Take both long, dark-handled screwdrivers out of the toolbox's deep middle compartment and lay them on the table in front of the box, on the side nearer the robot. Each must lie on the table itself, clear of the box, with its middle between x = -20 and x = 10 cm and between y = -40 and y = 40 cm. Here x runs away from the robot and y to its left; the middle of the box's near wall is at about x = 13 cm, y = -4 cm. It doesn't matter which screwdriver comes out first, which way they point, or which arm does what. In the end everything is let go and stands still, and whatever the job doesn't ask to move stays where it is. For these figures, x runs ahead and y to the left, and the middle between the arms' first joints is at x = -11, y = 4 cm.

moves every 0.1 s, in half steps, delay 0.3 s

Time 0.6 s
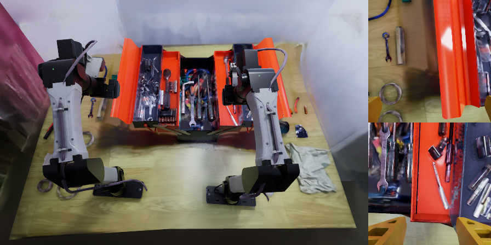C560 R543664367504591541600493505044 L428653367501588548600502494094

R394556565499518484500
R419556570499516488500
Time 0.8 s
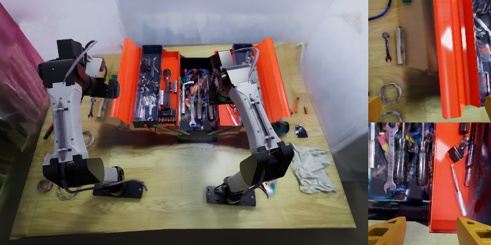C560 R535669369508593536599489505044 L428653367501588548600502494094

R440564568497516492500
R470554554498514496500
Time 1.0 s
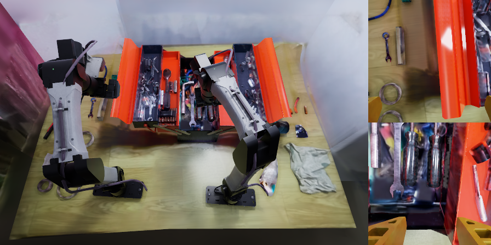C560 R525677372514594530599484505044 L428653367501588548600502494094

R481538545500510498500
R488510533504506502500
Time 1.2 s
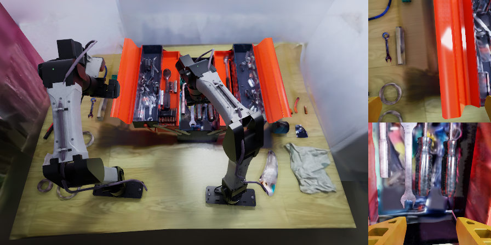C560 R517686378520595524598479502044 L428653367501588548600502494094

R490492527508504503500
R491486521510502503500
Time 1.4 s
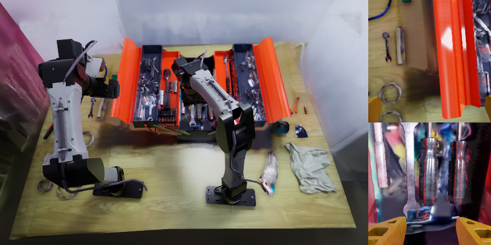C560 R516692380522595520597477501044 L428653367501588548600502494094

R491486519510502503500
R493486519508502503500
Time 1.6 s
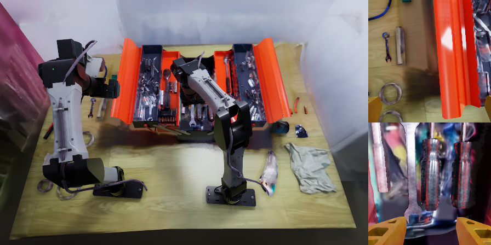C560 R516693381522595520597477500044 L428653367501588548600502494094

R495486516508502501500
R495488514506502502500
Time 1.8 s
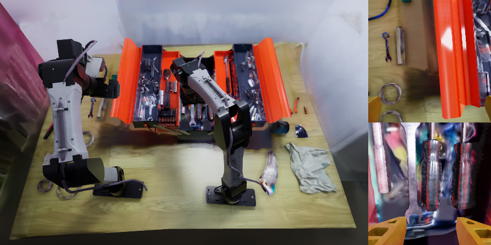C560 R516693382522595520597477500044 L428653367501588548600502494094

R497496510
R500500506
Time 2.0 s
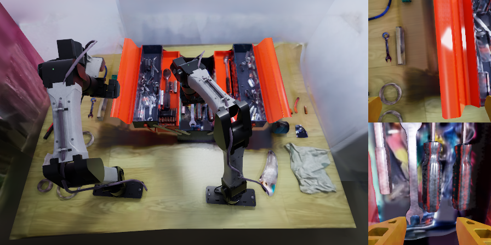C560 R515691382521595522598478500044 L428653367501588548600502494094

R502502504
hold
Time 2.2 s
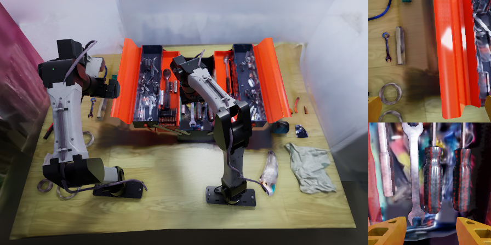C560 R515691383521595523598479499044 L428653367501588548600502494094

hold
hold
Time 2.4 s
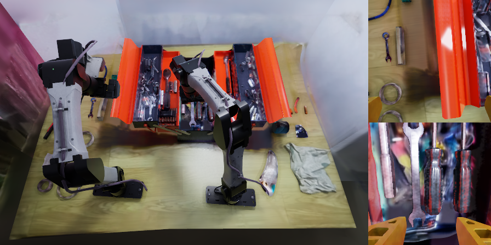C560 R515691383521595523598479499044 L428653367501588548600502494094

hold
R505512522502500506478
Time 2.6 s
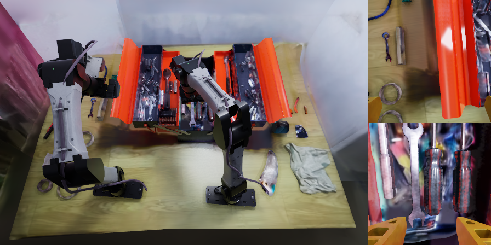C560 R515691384521595523598479499044 L428653367501588548600502494094

R509522543503500512478
R521546577501500522490
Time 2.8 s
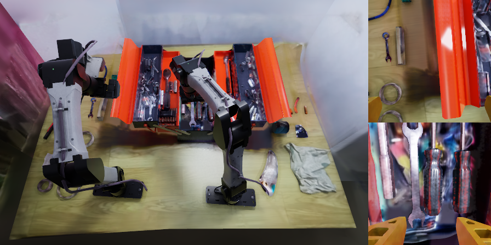C560 R515691384521595523598478499044 L428653367501588548600502494094

R527562596500496530500
R523572605498492534500
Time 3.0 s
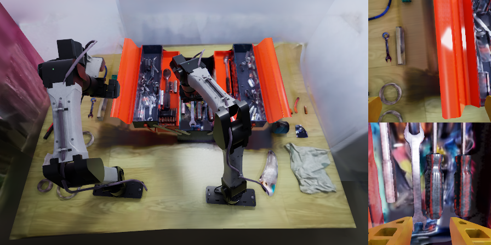C560 R515692388519594527598481496023 L428653367501588548600502494094

R517572599496490534500
R499568568496488528500
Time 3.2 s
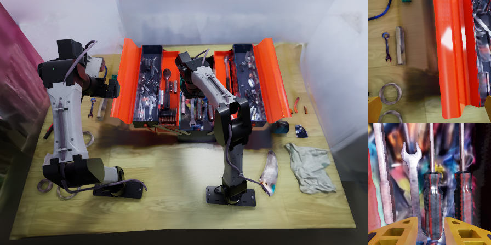C560 R519696398514595529599488493023 L428653367501588548600502494094

R487562541496486522500
R481536513497488514500
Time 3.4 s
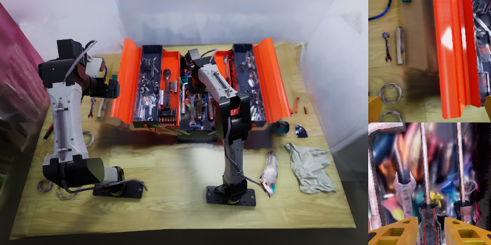C560 R522703407507595530600495491023 L428653367501588548600502494094

R478516499497488510500
R486504495497492508500
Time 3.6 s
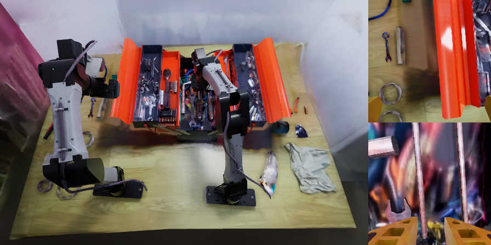C560 R524707412504595530600499491023 L428653367501588548600502494094

R487504493496492506500
R487504493496494506500
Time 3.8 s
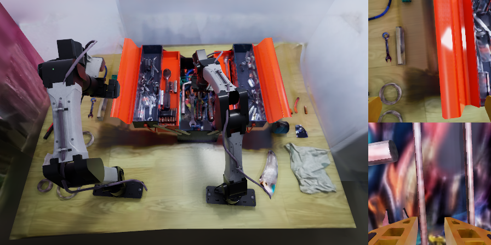C560 R523710414501595530600501493023 L428653367501588548600502494094

R489504493496494504500
R492504495498494504500
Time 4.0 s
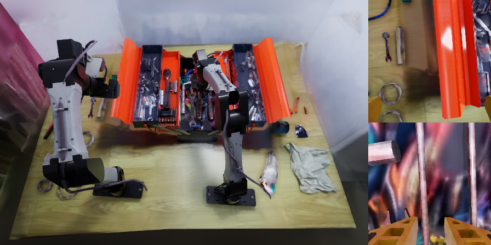C560 R523710413500595530600502494023 L428653367501588548600502494094

R494502494
R498502494
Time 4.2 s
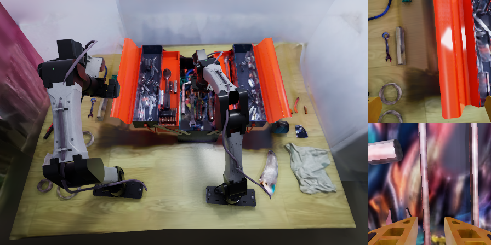C560 R522710413499596529600503495023 L428653367501588548600502494094

R500502496
R502504496
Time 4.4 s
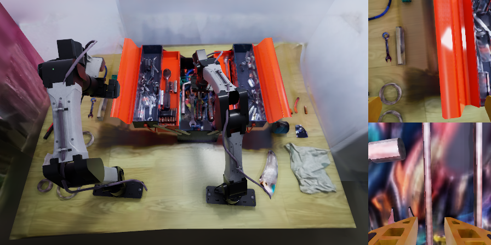C560 R522710413497596529600504496023 L428653367501588548600502494094

R502502496
R502504496
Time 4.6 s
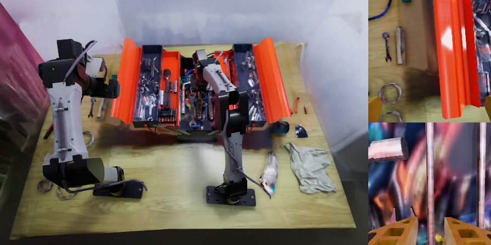C560 R521710413497596529600504497023 L428653367501588548600502494094

R502502496
hold
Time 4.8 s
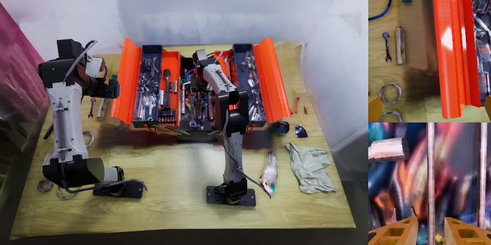C560 R521710413497596529600504497023 L428653367501588548600502494094

R502496500
R500494502
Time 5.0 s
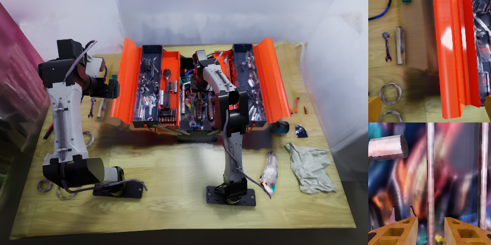C560 R521711413497596529600504497023 L428653367501588548600502494094

R500494502
R500494502
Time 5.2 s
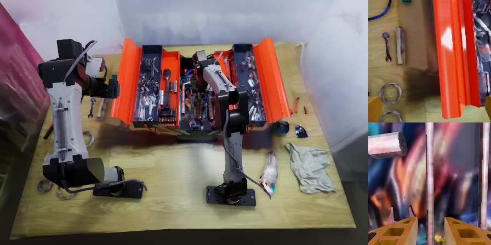C560 R521711412497596528600504497023 L428653367501588548600502494094

R500494502
R500494502
R500494502
R500494502
R500494502
R500494502
R498506504
R497516508
R497528510
R499540508
R500542502494500498500
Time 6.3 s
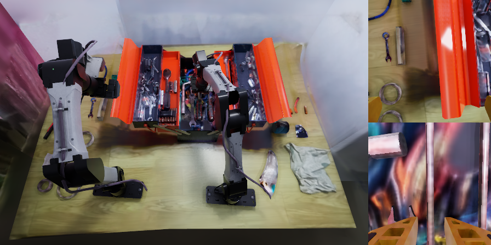C560 R521711413496595530600505497023 L428653367501588548600502494094

R502542494490500499500
R501542492490500497494
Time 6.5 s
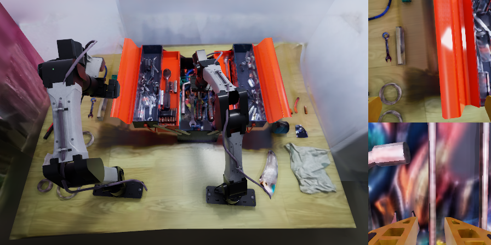C560 R521711415496595532600505497023 L428653367501588548600502494094

R502538494492500497494
R502536494492502497500
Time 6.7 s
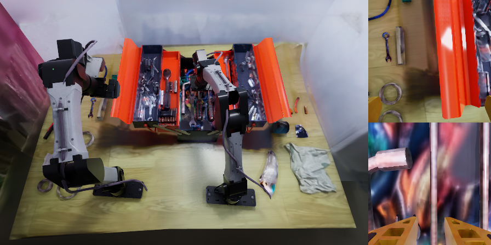C560 R521711415496594532600505497023 L428653367501588548600502494094

R502538494492500499500
R500532494492500499500
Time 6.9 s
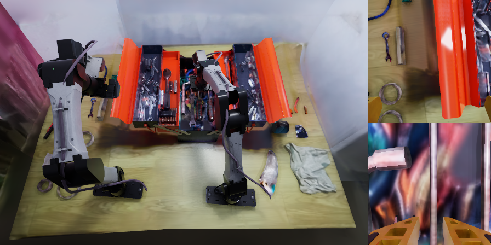C560 R521711415496595532600505497017 L428653367501588548600502494094

R500520494
R500508496498500500482
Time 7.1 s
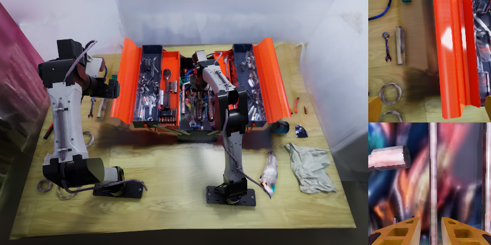C560 R521714415496595531600505497017 L428653367501588548600502494094

R500502498500500500482
R500502498500500500494
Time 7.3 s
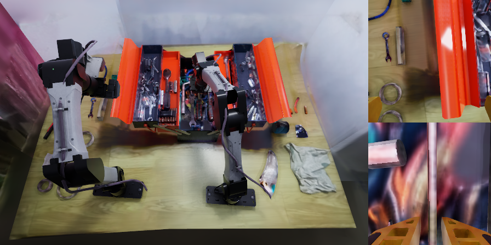C560 R521715415497596529600505497017 L428653367501588548600502494094

R500502498500500500494
R500500498500500500494
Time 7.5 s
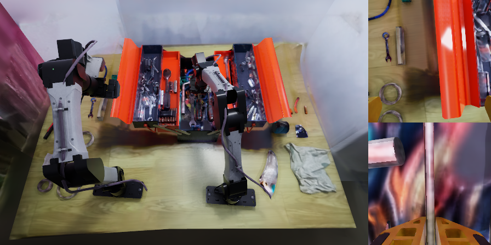C560 R521716415497596529600504497007 L428653367501588548600502494094

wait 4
R502476498
R504450500
R506402494498500500494
R502354504504498502494
R497334478506490504494
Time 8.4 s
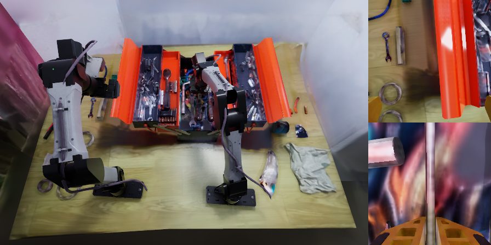C560 R521716412498597525600503497007 L428653367501588548600502494094

R494346436498480502493
R492384386500448502494
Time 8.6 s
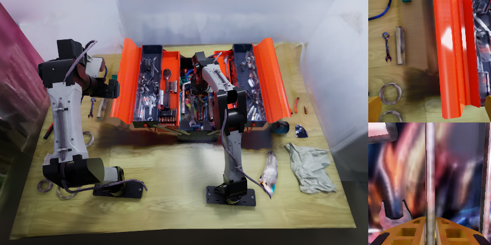C560 R522708410499598520600502497007 L428653367501588548600502494094

R483392371517420511493
R481406345521398513494
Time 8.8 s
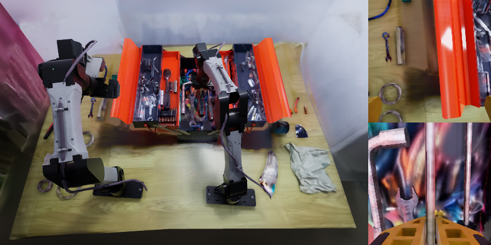C560 R523700404500599514600500499007 L428653367501588548600502494094

R483426335519388511494
R483446337517382511494 L520506507500500496460
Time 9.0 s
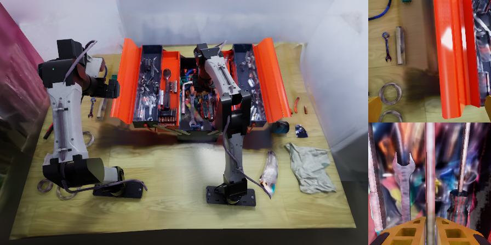C560 R523695394496599514599502514007 L428653367501588548600502494094

R481456339517378511494 L543512511498500494460
R481458339517378511493 L586526522497498486467
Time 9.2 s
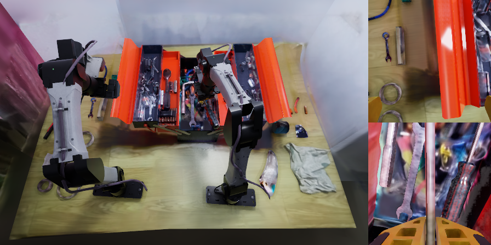C560 R523689380490598515592504538007 L428653367501588548600502494094

R483460335517376511494 L614538532495494480485
R485498343517386511494 L635548537490490475493
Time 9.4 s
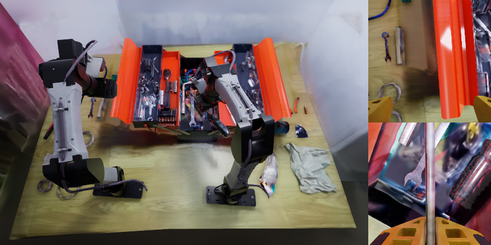C560 R523688366484598512578505562007 L431653368503588548600501493055

R486538355517396511494 L643552538490486473500
R487592395511426509494 L647554538488484471500
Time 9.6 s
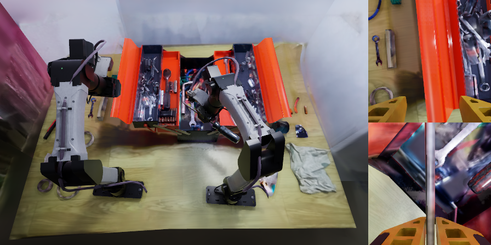C560 R522686356480597510562505578007 L438654370506587548600498491044

R488624439511454507494 L647554536488482471500
R492642468504478506494 L647554536488482471500
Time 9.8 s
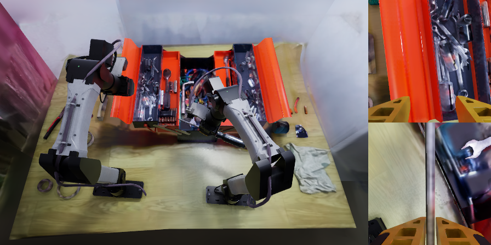C560 R522689338475597504532504595007 L453659374514587546599490489040

R496644474500492502494 L647554536486484473500
R497610484 L649554534486484473500
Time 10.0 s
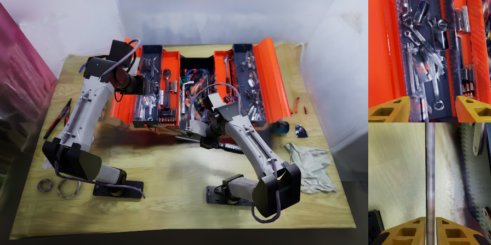C560 R521701333472596504518501598007 L466663378520587545598482491040

R497584484498500502493 L651550536488486473500
R496550494 L651544540490488471500
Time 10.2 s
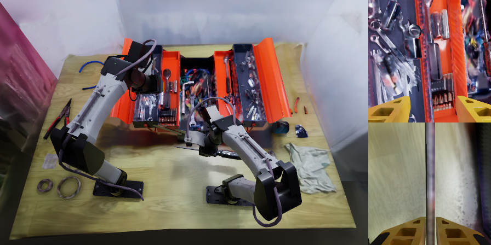C560 R521714332471596505516500599007 L479667381526586543596475493040

R494532498 L649542544492490470500
R492514501 L633556543488492475500
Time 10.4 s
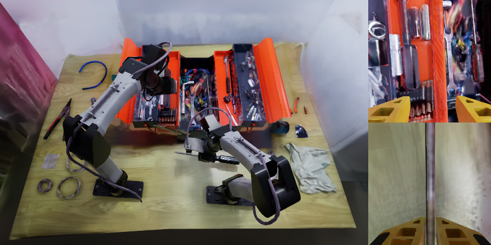C560 R521724330472596504515501599007 L492674384529587540595469497040

R492500503 L621568538487496481500
R492498501 L599580535485500485500
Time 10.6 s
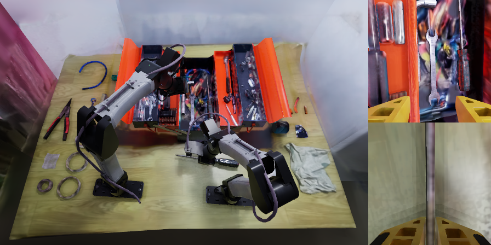C560 R522728330472596504516501599007 L503679389534585540593463499040

R492498501 L589584536487504487500
R492498501500498502540 L568568527489506491500
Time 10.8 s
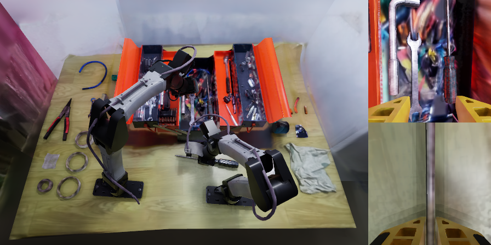C560 R522728330472596504516501599007 L511684392536585538592460502040

R492498501500498502540 L556550520491506493500
R494496500500500502536 L543516509497506492500
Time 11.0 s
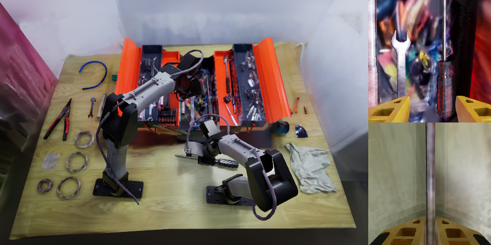C560 R522728330472596504516501599007 L519694396538586534591458504040

R496496500500500502513 L534492506501506490500
R496496502500500502506 L528484500503504492500
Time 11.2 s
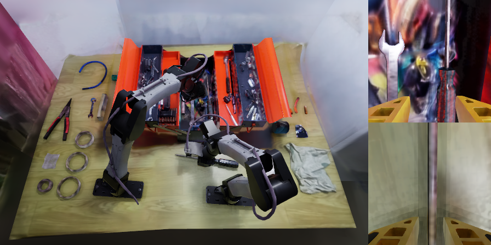C560 R521728330472596504516501599033 L521700397538587531591458505040

R496496502 L526484500503504492500
R496496502 L522486501504504494500
